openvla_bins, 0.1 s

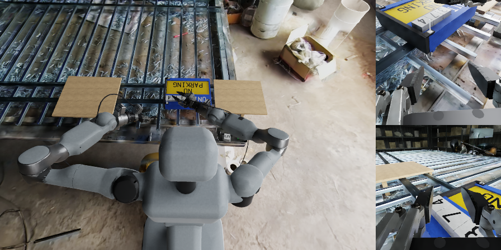R -77 -190 1289, -80 -47 36, 59 -68 43, 43. L -213 -67 1250, 66 -15 74, 65 60 -46, 63. Camera 1206, 3 -51 -86

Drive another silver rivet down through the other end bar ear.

131 122 128 128 129 127 121 129 129 127 127 126 127 159
